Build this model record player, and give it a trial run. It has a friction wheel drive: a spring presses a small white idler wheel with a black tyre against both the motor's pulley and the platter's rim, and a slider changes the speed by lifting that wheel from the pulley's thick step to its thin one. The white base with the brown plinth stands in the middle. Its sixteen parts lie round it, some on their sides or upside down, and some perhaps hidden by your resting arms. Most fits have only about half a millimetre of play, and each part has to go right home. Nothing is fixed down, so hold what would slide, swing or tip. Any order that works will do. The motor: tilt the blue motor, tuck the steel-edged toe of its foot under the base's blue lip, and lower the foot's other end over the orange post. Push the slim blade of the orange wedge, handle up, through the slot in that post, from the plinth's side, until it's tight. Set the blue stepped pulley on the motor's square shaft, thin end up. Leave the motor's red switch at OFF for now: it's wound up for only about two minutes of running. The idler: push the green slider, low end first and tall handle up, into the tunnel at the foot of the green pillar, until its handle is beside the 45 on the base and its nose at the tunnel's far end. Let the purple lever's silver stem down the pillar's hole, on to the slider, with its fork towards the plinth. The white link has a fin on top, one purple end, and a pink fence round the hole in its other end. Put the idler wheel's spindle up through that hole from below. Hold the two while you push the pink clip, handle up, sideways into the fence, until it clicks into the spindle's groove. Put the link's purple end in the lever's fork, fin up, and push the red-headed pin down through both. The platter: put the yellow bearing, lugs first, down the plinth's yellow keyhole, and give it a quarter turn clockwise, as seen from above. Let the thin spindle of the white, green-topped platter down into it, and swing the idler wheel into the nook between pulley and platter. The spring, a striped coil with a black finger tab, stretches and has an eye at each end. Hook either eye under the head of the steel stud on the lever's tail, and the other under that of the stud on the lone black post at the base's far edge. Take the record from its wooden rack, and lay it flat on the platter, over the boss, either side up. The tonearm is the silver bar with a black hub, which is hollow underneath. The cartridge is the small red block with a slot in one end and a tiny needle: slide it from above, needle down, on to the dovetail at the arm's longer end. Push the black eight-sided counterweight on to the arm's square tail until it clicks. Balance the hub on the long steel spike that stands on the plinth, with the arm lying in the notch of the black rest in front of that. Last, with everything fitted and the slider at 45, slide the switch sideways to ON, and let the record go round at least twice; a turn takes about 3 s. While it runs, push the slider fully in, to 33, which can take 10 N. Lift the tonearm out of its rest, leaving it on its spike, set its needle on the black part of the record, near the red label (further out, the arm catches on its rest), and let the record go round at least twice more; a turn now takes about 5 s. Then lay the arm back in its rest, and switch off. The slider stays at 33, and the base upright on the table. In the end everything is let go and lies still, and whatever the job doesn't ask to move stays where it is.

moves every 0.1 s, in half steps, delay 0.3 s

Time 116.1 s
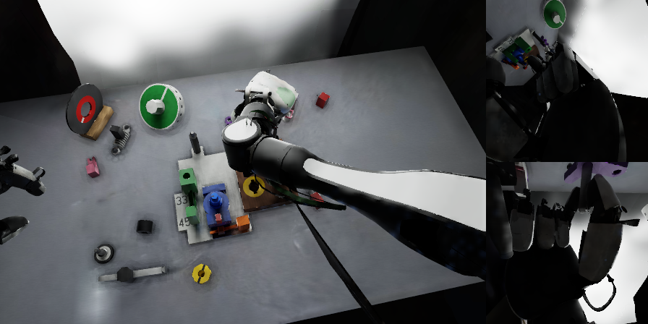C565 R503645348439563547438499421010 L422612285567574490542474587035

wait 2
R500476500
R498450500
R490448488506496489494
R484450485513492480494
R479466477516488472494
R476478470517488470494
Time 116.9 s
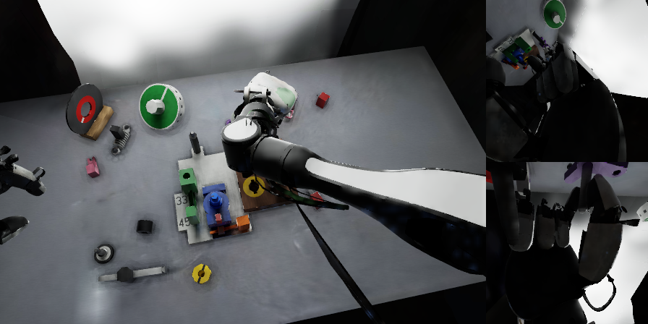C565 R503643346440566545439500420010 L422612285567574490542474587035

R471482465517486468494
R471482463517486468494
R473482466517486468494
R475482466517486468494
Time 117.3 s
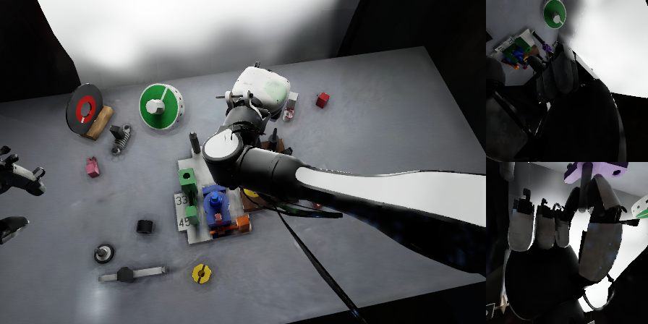C565 R502636343451572549447520418010 L422612285567574490542474587035

R475482466517486468494
R473482466517488468494
R473480466517486470494
R473480466517486470494
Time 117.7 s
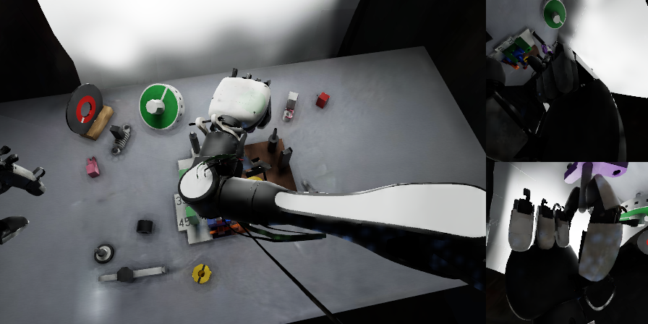C565 R498632337464577554462540417010 L422612285567574490542474587035

R475482468519486468494
R475482468519486468494
R475484466517486468494 L502478500498484498500
R475482466517486470494 L504456501496470497500
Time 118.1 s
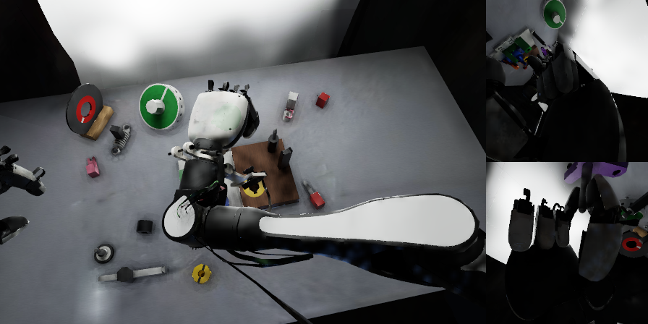C565 R495629331478577560480556420010 L422612285567574490542474587035

R475482466517486470494 L512442500497464491500
R477482466517488470494 L514434504500464484500
R477482466517486470494 L519440505499466478500
R477482466517486470494 L525446506502470476500
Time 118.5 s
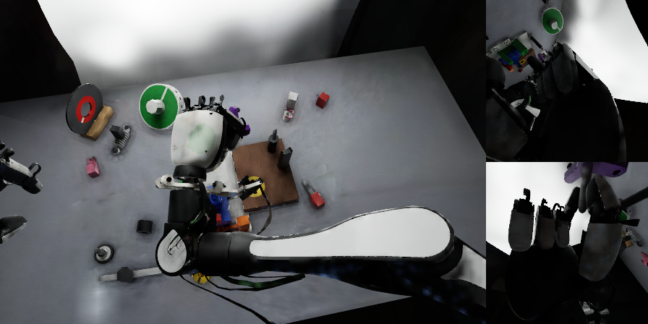C565 R492626325490574567502567426010 L422609285569573496530476592035

R477482468517486468494 L533448509502472472500
R477484468517486468494 L539454510501476468500
R477484468517486468494 L546458515499478465500
R477482466515484468494 L552462516495482465500
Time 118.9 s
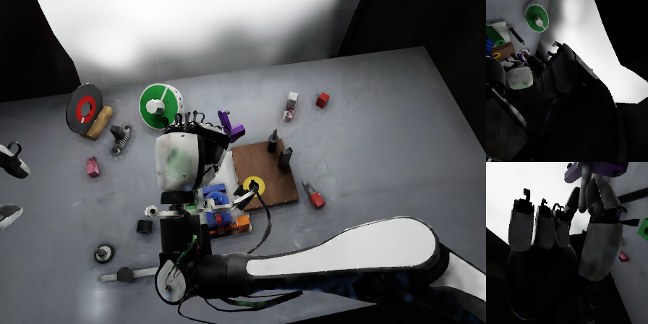C565 R489623319501567574523572435010 L425599287577563512505475597035

R479482468515484468494 L562466520492486462500
R480482471517486468494 L565468522489488464500
R482482471517486468494 L569474525480494469500
R484482471517486468494 L577476528476496472500
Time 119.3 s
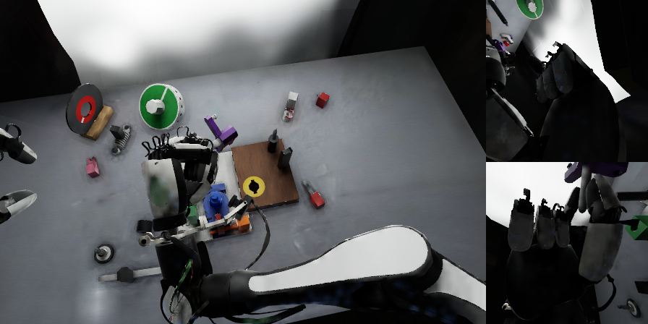C565 R485620312509557581546570445010 L433592289586545523485479597035

R482482471517486468494 L579480528471500477500
R482482471515486468494 L579486528468504485500
R482482471515486470494 L573490527465506493500
R482480471517486470494 L567492526464508499500
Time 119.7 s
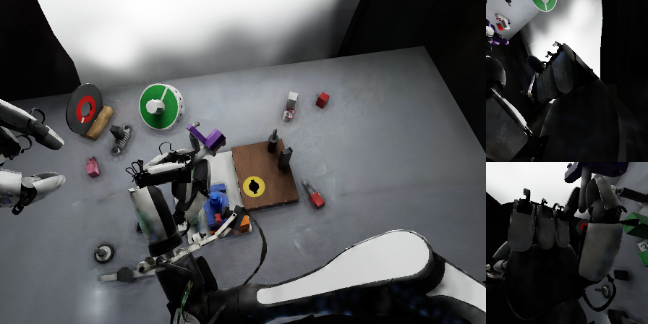C565 R481617306514545588566562458010 L444589293592531523476498597035

R484480471517486468494 L563494524463508504500
R484482471515486468494 L559496523465506507500
R484480471515486468494 L556500521464504511500
R486480474515488470494 L548504519466504513500
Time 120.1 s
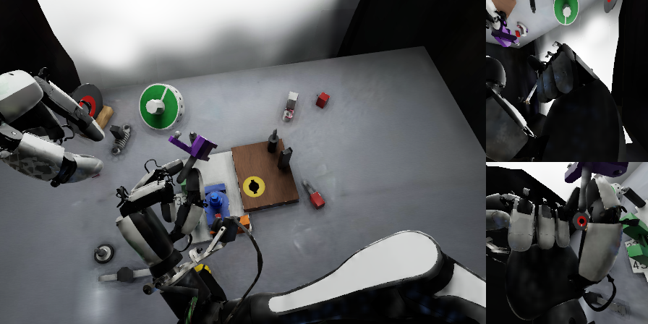C565 R478614300515532594582549471010 L455589297594532514478523595035

R490486484511492481494 L534502513478504509500
R492486487508492485494 L527504510481500507500
R492486487511492483494 L521508507479498507500
R492486485509492483494 L515510506478498509500
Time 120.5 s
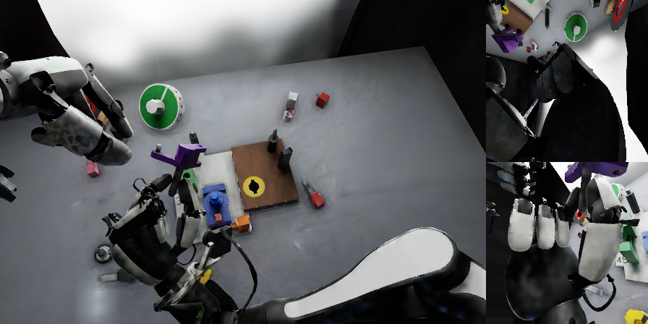C565 R475612294513520597593531481010 L464590300592540504478543587035

R496488489508494487494 L515506506485500508500
R497492495505498495494 L516508504485500508500
R500494500 L514512504483498507500
R500494502 L512514504481496507500
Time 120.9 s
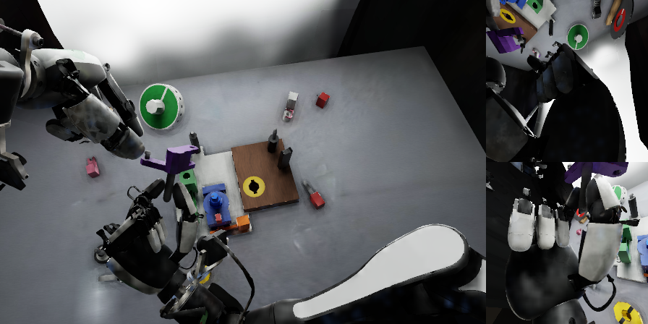C565 R474610292510513599597522487010 L466590302590543501474552582035

R500494500 L512514504483496507500
R500494500 L510508502489498504500
R500494500 L506504499
R500494500
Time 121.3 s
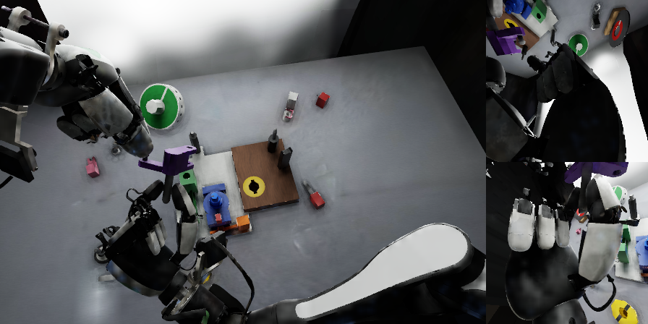C565 R473610291509512599597520488010 L468592302588547497470559575035

R500496500
hold
hold
hold
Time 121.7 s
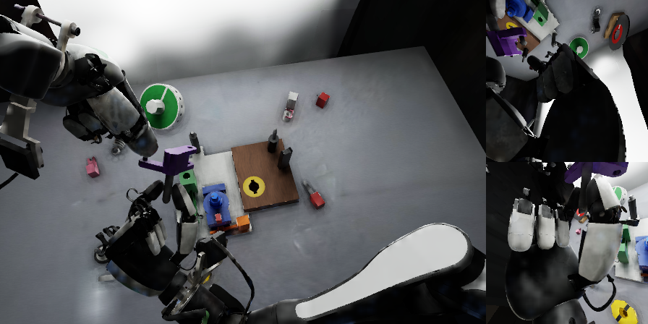C565 R473610291510511599597520488010 L469593303587549496469561572035

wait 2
L511510494496500499500
L520522489494500497500
L516518490
L513516492
L517516493498500500500
L513514492
L511512494
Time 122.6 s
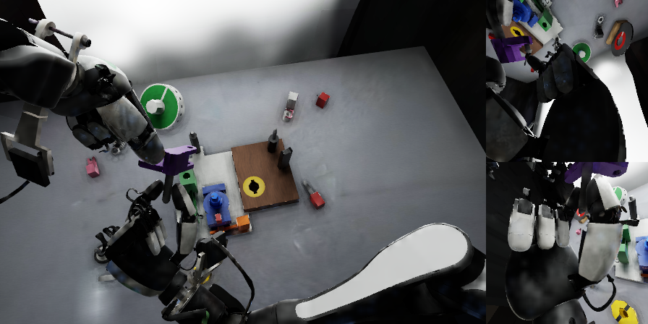C565 R473609291510511599597520488010 L471596301588548496469564570035

L513510494
L513510494
L513510494
L513510496
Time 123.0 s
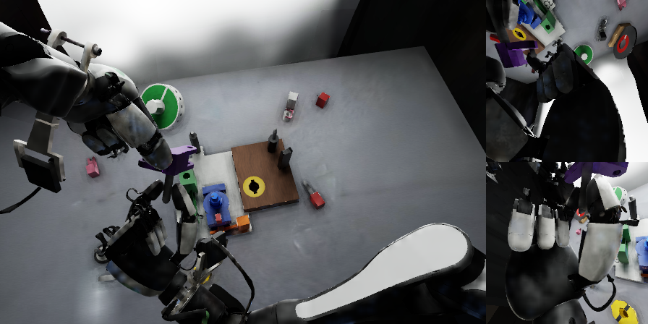C565 R473609291510511599597520488010 L473599300588547496468565569035

L513512496
L509508495
L505504497
hold
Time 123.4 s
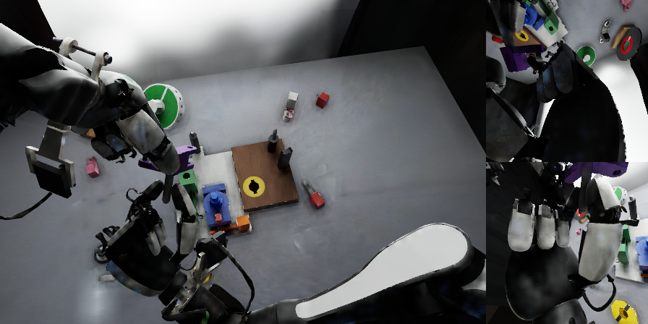C565 R473609291510511599597520488010 L476600299588547496469566569035

L502500500500502500463
L502500500500502500463
L504500499500500498478
L504498499500500498479
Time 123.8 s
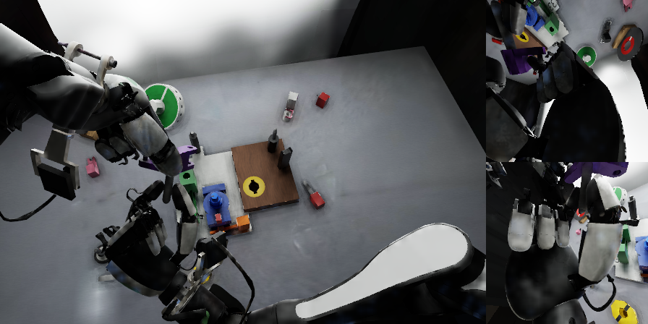C565 R474609291510511599597520488010 L476601299588548495468565569031

L502500498500502500479
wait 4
R500500500500500500520
R500500500500500500520
R500500500498500500513
R500500500498500500509 L497500504502500500482
R500500500500500500507 L495500503502498500482
